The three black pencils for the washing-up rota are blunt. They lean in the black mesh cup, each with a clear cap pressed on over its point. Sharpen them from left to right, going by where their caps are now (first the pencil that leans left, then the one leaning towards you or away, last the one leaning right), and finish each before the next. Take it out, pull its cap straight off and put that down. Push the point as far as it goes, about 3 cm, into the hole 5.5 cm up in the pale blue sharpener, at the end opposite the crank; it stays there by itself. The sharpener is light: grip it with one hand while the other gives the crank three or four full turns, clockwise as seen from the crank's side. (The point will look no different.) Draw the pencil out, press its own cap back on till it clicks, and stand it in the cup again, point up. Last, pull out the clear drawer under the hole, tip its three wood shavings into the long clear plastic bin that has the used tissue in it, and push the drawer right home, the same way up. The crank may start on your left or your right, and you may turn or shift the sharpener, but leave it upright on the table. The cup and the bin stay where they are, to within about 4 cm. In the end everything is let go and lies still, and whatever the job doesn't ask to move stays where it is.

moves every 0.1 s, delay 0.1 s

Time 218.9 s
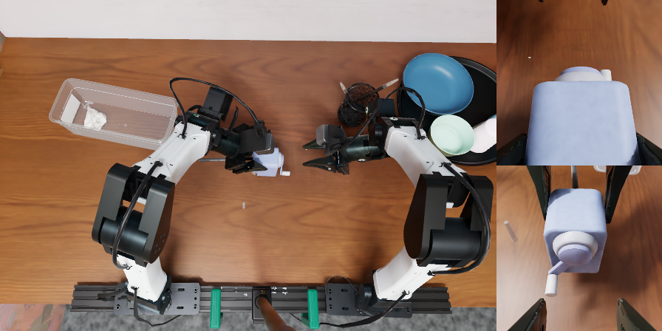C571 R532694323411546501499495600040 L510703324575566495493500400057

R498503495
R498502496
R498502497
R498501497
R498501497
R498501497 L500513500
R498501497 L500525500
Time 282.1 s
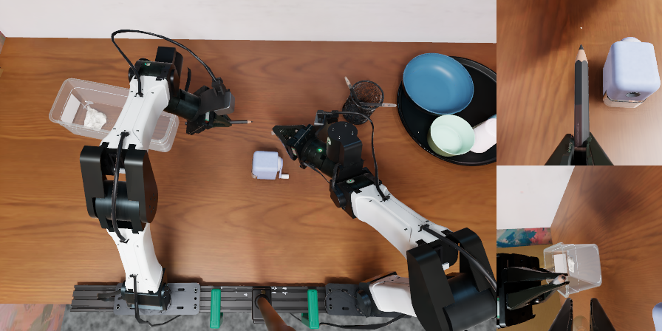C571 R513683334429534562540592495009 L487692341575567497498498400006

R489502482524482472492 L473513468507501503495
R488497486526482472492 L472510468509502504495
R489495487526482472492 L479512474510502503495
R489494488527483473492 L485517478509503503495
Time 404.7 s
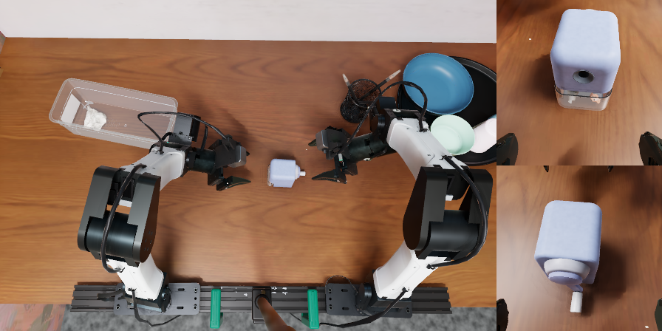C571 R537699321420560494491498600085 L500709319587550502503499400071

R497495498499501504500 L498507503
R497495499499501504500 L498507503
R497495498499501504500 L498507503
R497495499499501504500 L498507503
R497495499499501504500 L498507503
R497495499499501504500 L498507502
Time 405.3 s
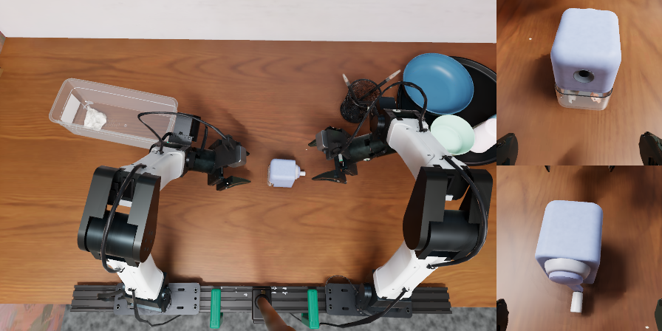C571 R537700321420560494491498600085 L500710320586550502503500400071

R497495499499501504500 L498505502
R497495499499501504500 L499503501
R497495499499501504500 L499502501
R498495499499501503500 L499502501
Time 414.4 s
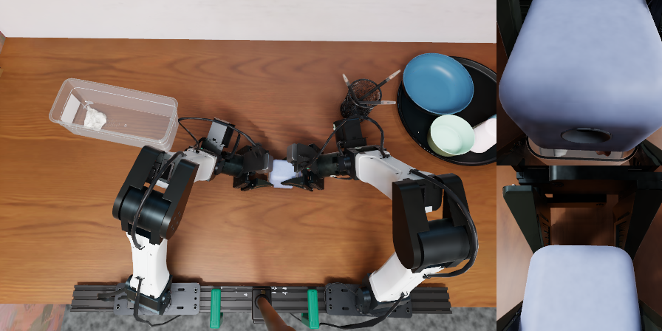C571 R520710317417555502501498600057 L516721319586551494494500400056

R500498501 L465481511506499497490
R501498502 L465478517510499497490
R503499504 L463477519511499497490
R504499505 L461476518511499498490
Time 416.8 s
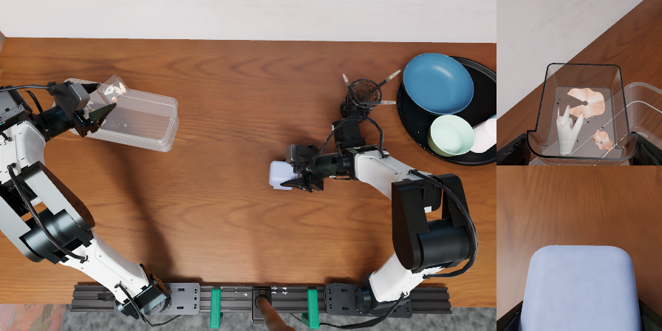C571 R519710317417555501500499600057 L411678357566525571568519430056

L511479490464491453490
L514478491463492453490
L514478490462491453490
L514477490463491454490
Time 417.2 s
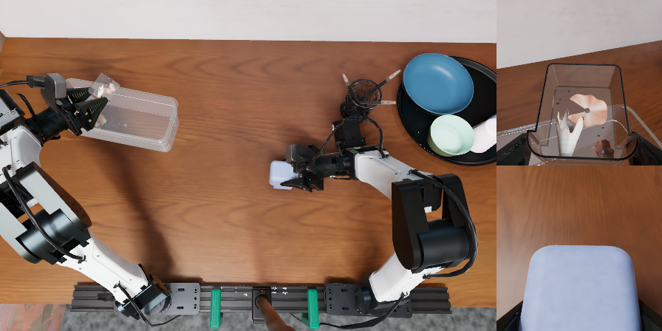C571 R520710317417555501500499600057 L412679355567524571573461444056

L517476491463492454490
L519474494463493455490
L518474494463493455490
L518473494464493456490
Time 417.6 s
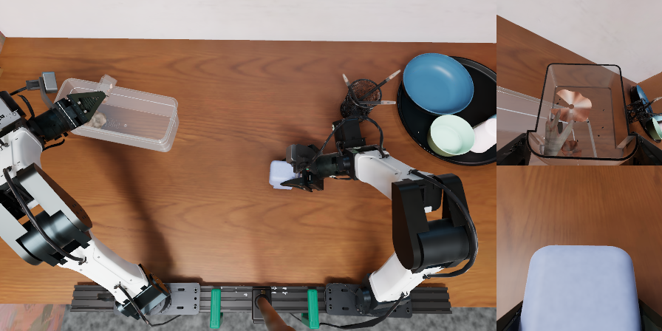C571 R520710317417555501500499600057 L414678354568524570550416480056

L516472494464492456490
L515472494464492456490
L513469496465492457490
L511466498466493458490
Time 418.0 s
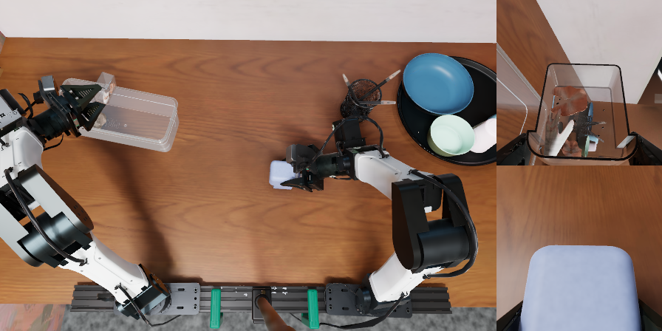C571 R520710317417555501500499600057 L414676354568523570510403522056

L511466499466493458490
L511465499467493458490
L511467499466492458490
L511468499465492458490
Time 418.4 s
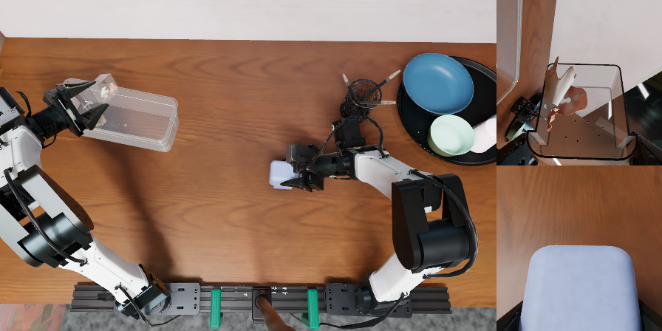C571 R520710317417555501500499600057 L414674355568522570467424556056

L509477501463492456490
L507485503462492455490
L508486502474496467490
L508486501486499479490
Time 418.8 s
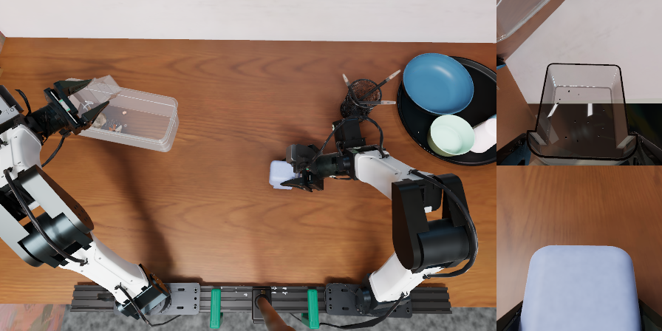C571 R520710317417555501500499600057 L414672356568521570437469571056

L508486501495502489490
L509486500500503494490
L509485501503504496490
L509484501504504497490
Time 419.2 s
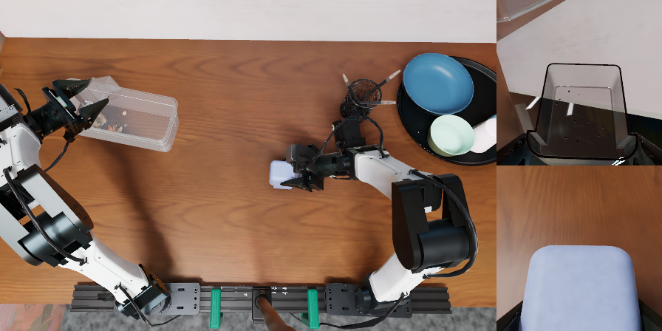C571 R520710317417555501500499600057 L413672356568521570433479571056

L510491499503503498490
L510499497502503498490
L511500496501503498490
L512500496501503498490
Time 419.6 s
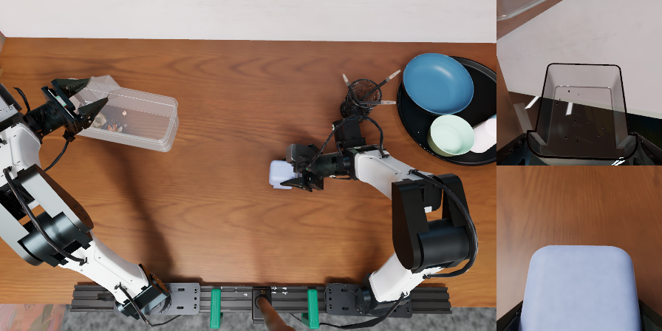C571 R520710317417555501500499600057 L413672356568521570433479571056

L511499496501503498490
L511498496501503498490
L510497497502503498490
L511497497502503498490
L511497497502503498490
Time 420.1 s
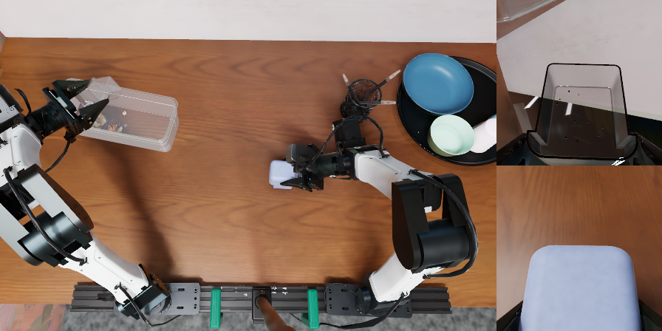C571 R520710317417555501500499600057 L413673356568521570433479571056

L511497497501503498490
L511496497501503498490
L511496497501503498490
L510496497501503498490
L510495497501503498490
L510495497502503498490
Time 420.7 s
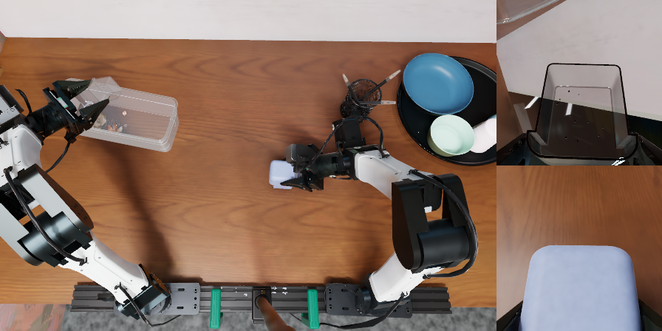C571 R520710317417555501500499600057 L413673356568521570433479571056

L510495497502503499490
L510495497502503499490
L510495497502503499490
L510495497502503499490
L510495497502503499490
L510495497502503499490
L510495497502503499490
L509495497502503498490
L507494497502503499490
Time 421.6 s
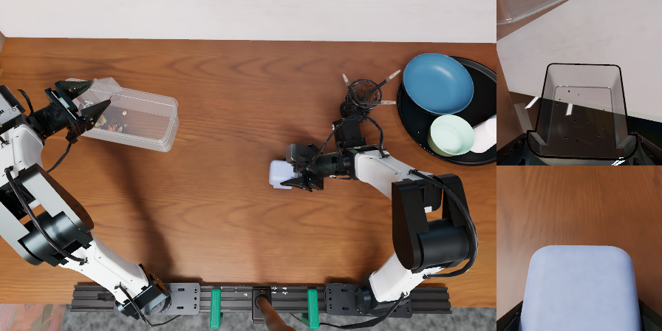C571 R520710317417555501500498600057 L415674356569521569433480572056

L505493498502502499490
L503492499503502500490
L503492500503501500490
L502492500503501500490
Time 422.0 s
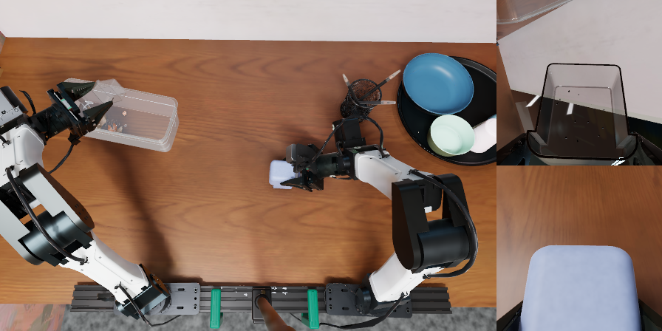C571 R520710317417555501500498600057 L415674355569521569434481572056

L503492499503501500490
L503492499
L503492498
L503492499
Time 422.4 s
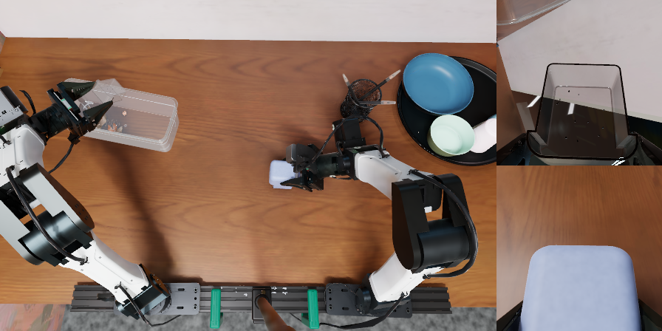C571 R520710317417555501500498600057 L415674356569521569434480572056

L503492499
L504484496518505515490
L506477494534510531490
L507478493546513543490
L506479494552515549490
L505485495554515551490
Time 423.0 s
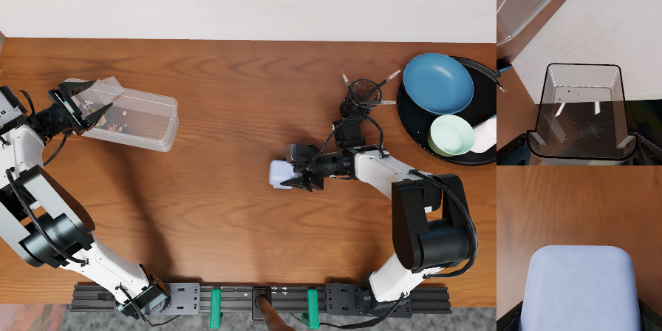C571 R520710317417555501500498600057 L416672354569521569454439565056

L505489495555516551490
L526491485549519548490
L547490474543522546490
L561488469542526545490
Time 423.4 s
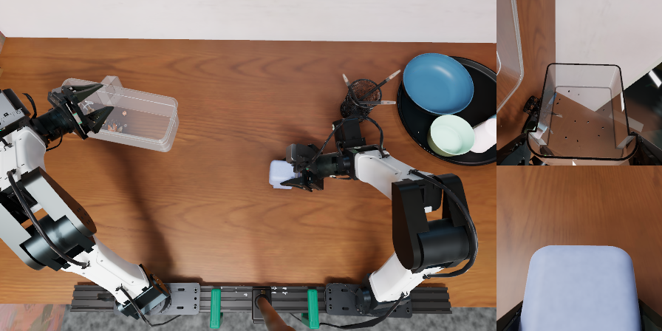C571 R520710317417555501500498600057 L423675349572524565497407537056

L561487470544528546490
L557490471547530544490
L556495471547532542490
L555492475550536540490
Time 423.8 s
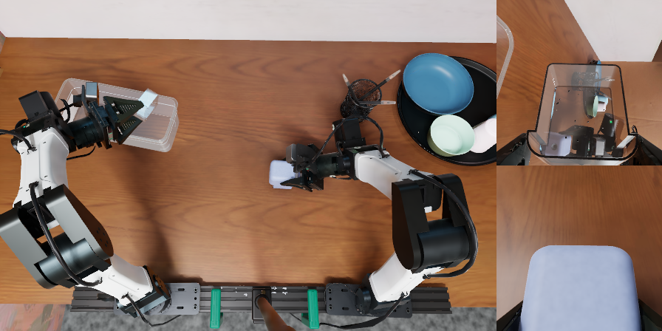C571 R520710317417555501500498600057 L445673339581532550538408496056

L554488478553539539490
L554494481554543534490
L553499483553546529490
L554498484555549524490
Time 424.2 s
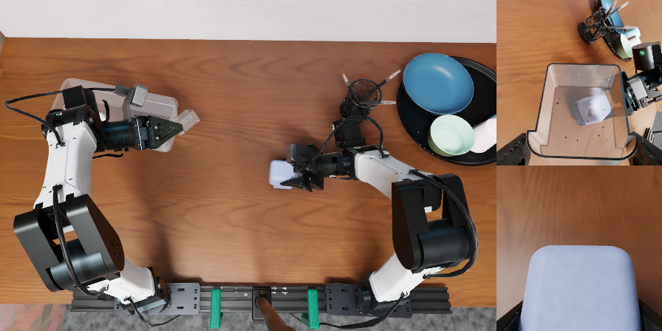C571 R520710317417555501500498600057 L465674329587541526548434442056

L554499485556552519490
L556499485557555513490
L557498485558558509490
L541522492543541504490
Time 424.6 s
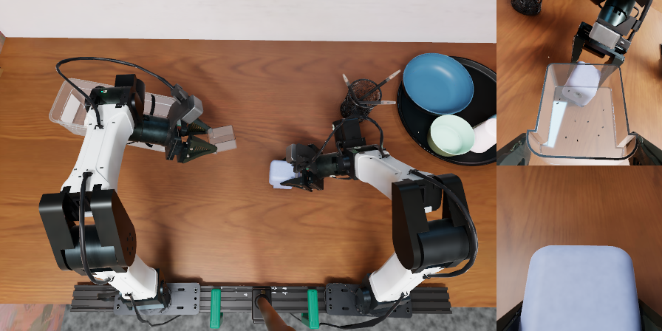C571 R520710317417555501500498600057 L486674321587548495507477403056

L523547498527522501490
L511563500511508501490
L508567496
L511563496
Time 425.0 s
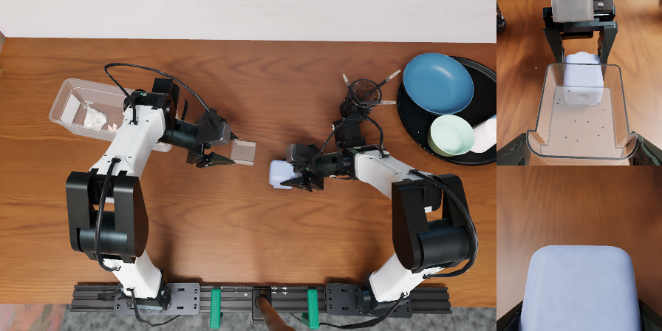C571 R520710317417555501500498600057 L493692321585551490487502401056

L512561496496500500490
L511555495495499500490
L509550495494498500490
L508540496495498500490
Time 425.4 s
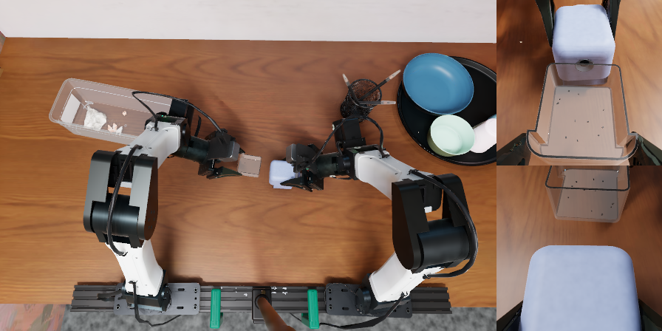C571 R520710317417555501500498600057 L496711321585551490486503401056

L507533497495498500490
L506526497495499500490
L506522497496499500490
L504514498497499500490
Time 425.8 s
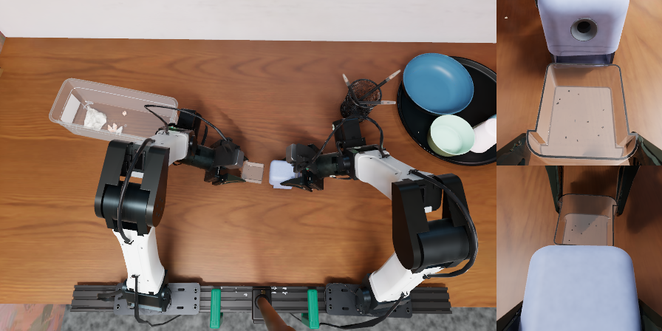C571 R520710317417555501500498600057 L498720321585551489487502401056

L502508497496498500490
L501504499498499500490
L501503499500500500490
L501502500
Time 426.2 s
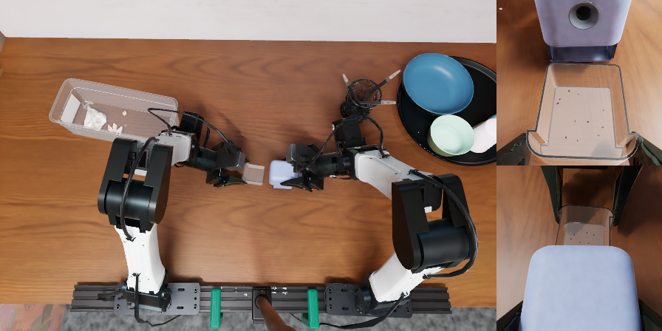C571 R520710317417555501500498600057 L499722320585551489487500401056

L501502500
L501502500
L501502500
L501502500
L501502500
hold
L501502499
L500502499
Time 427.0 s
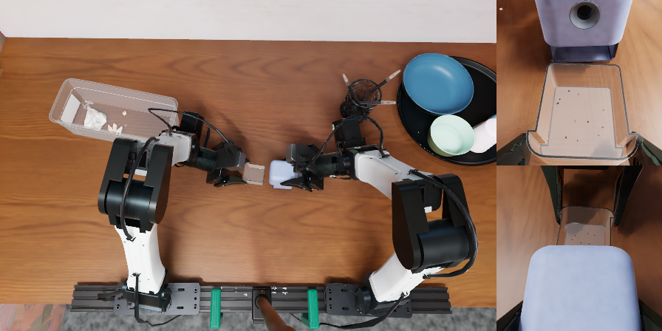C571 R520710317417555501500498600057 L499722320585552489487501401056

hold
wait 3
L505500499
L510500498498500500490
L514500496497501500490
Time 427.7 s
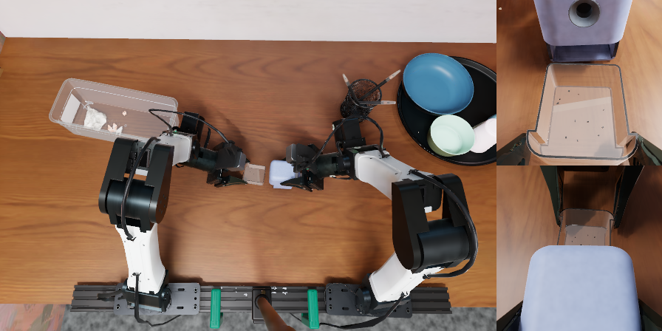C571 R520710317417555501500498600057 L500722320585551489486502401056

L515500496497501500490
L510500499
L505500500
hold
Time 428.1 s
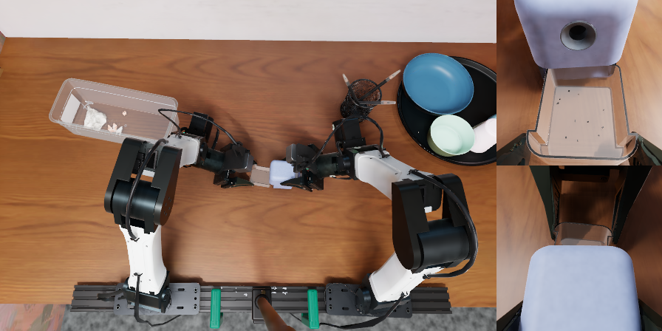C571 R520710317417555501500498600057 L504722319585551487485500401056

L502496500498500498490
L505492499498500495490
L506489498497501493490
L506487497497501492490
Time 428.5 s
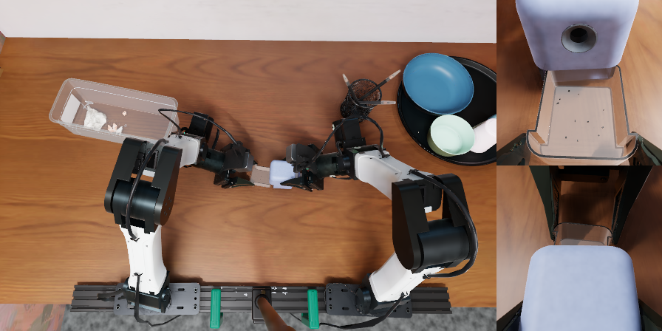C571 R520710317417555501500498600057 L504722319586549487485499401056

L505489498497501493490
L505490499498500494490
L504492500500501496490
L502494500501501497490
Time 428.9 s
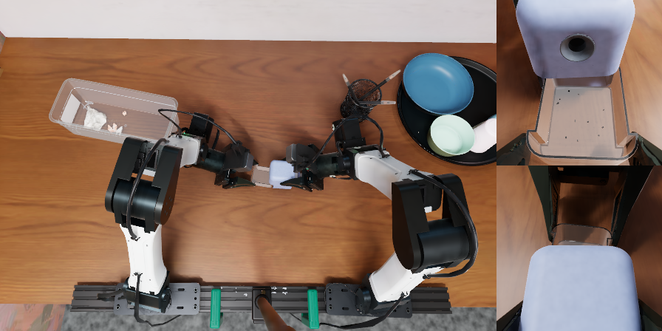C571 R519709317416555501500499600057 L505721318587547486485499401056

L502494500501501497490
L502494500
L502494500
L502494500
L502494500
L502494500
L502494500
L502494500
L502494500
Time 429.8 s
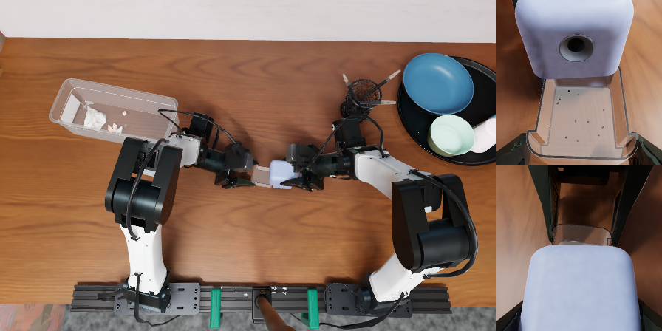C571 R519709317416555501500499600057 L505721318587547486484500401056

L502494501
L502494501
L502494501
L502495501
L502495501
L502495501
L502495501
L502495501
L502495501
L502495501
L502495501
L502495501
L502495501
L502496501
L501496501
L501496501
L503498500501501500490
L505499498501502501490
L505499501501501501490
L505498505502499500490
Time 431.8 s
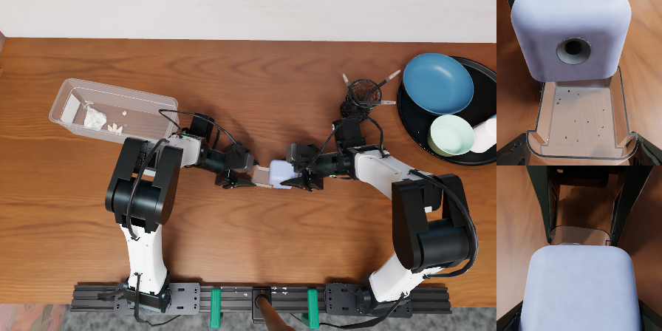C571 R519709317416554501500498600057 L505721318587547485484500401056

L505497508500497500490
L505497508497495500490
R498501497 L504496508499497500490
R498501496 L503496508502498499490
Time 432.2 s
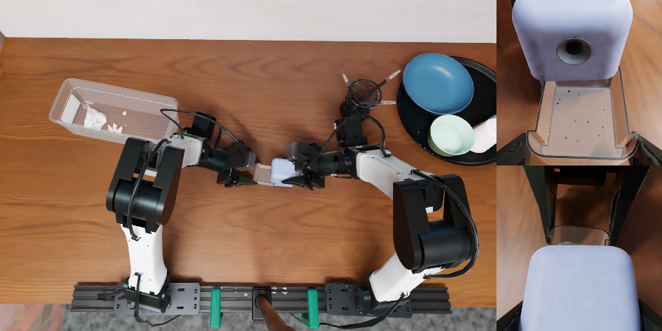C571 R520709318417555503502497600057 L506721320587547487486500401056

R498502495 L503496508501498499490
R498502495 L504496508497496499490
R497502494498499501490 L508493503499499497490
R497502494498499501490 L511490500502502495490
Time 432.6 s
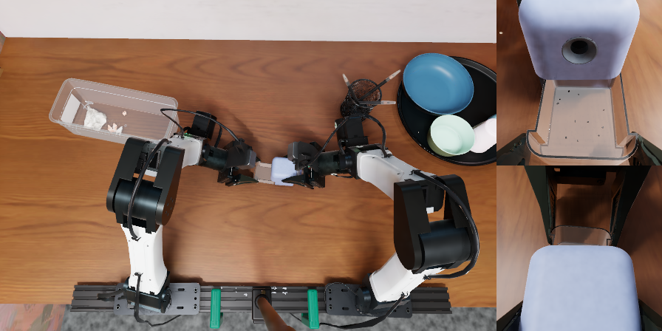C571 R521709319417556504502496600057 L507721321587547489487501401056

R496502492497498502490 L513489498503504494490
R496502492497498502490 L515489495499503495490
R495502491497498502490 L516489493496502495490
R495502491497498502490 L518489491492502495490
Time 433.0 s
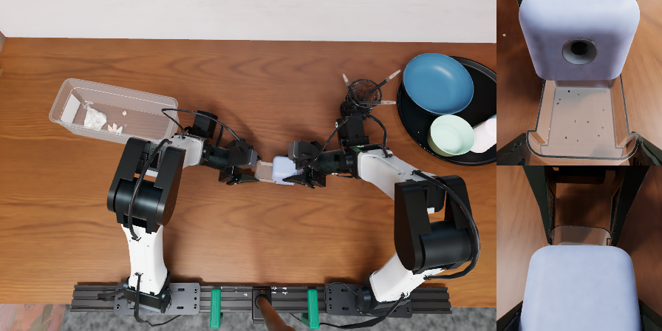C571 R522709320418557505503495600057 L508721322587548490487502401056

R494501491497497503490 L517488491492502495490
R493501491497497503490 L517490491497504496490
R492500491498497504490 L517493491500505497490
R492500491498497504490 L517493492502505497490
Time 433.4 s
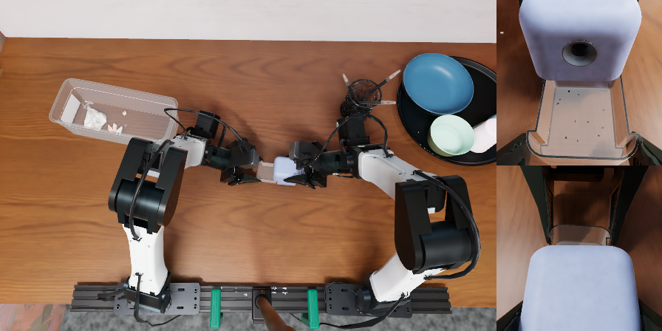C571 R522710319418557505504497600057 L508721321587549489488500401056

R492500491498497504490 L516493492501505497490
R491499491498497504490 L516492491501505497490
R491499491498496504490 L515492491501505497490
R491499491498496504490 L515493491500505497490
R491499491498496504490 L515492491500505497490
R491499491498496504490 L515492491501505496490
R491499491498496504490 L515492491501505496490
R491499491498496504490 L515493491500505497490
R491499491498496504490 L510494495501503498490
R491499491498496504490 L505495500501501499490
R491499491498497504490 L507495501501501498490
R491499491498496504490 L508494503502500498490
R491499491498496504490 L508493505500498498490
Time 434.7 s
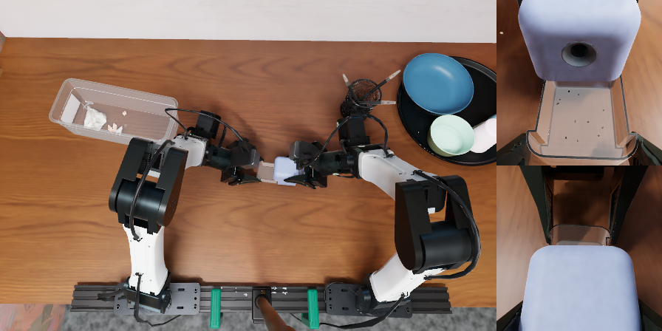C571 R522710320419558505504497600057 L509721321587549489487501401056

R490499491498496504490 L509493506497497498490
R490499490498496505490 L508492505499498497490
R492501491498497503490 L506493507503500498490
R493502491497497503490 L504494507501498498490
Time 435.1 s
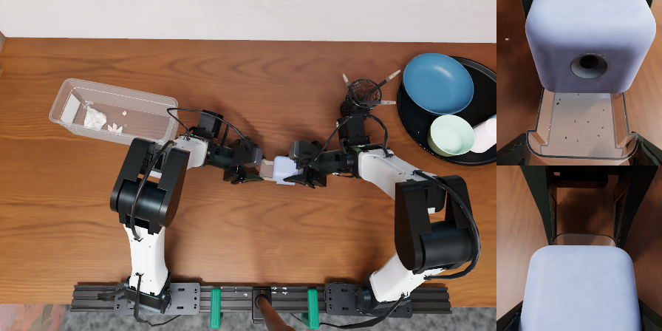C571 R522709320418557505503496600057 L510721323587548491489501401056

R493502490497497503490 L504493507497496498490
R493502490497497503490 L509491503499500497490
R493503488496497503490 L513490498501503495490
R493503487496497503490 L517488495503505494490
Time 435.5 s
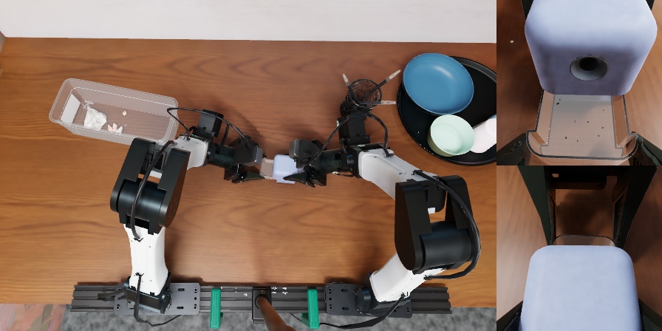C571 R522709320418556506504495600057 L511720323588547491489502401056

R493503487497496503490 L517487494503506494490
R494505488497497501490 L514489495498503495490
R495506489497497501490 L513490495496501496490
R495506489497497501490 L515489494493500496490
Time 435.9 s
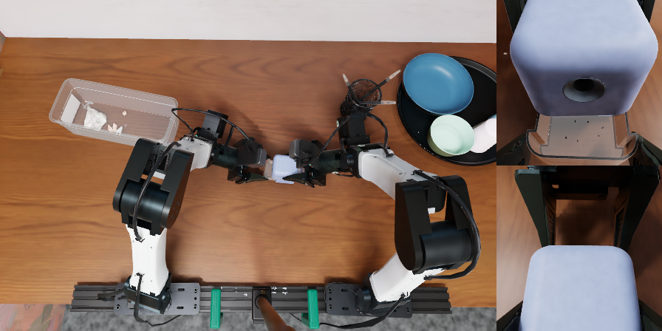C571 R521708320417555505504496600057 L514720322588547490487503401056

R494505489497497501490 L514489493492500496490
R494505489497497501490 L513492493496502497490
R494504488497496502490 L513494493500503498490
R493504489498496502490 L512494494502504498490
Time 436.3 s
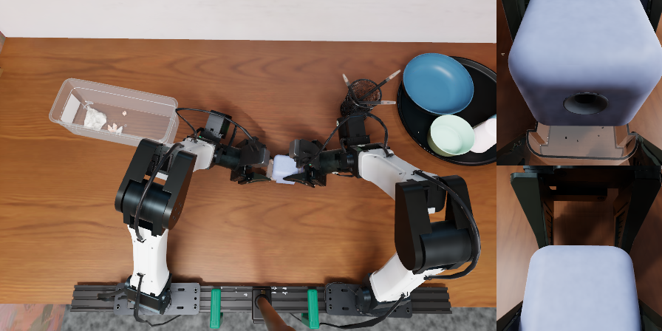C571 R522709320417556505504497600057 L516720321587547489487501401056

R493504490499496502490 L509494496501503498490
R495504491499497502490 L506494498501502498490
R496504491499497502490 L506494498
R495504491499497502490 L506494498
R495504491499497502490 L506494498
R496504491499497502490 L506494498
R496504491499497502490 L506494498
R496504491499497502490 L505494499
R496504492499497501490 L505494499
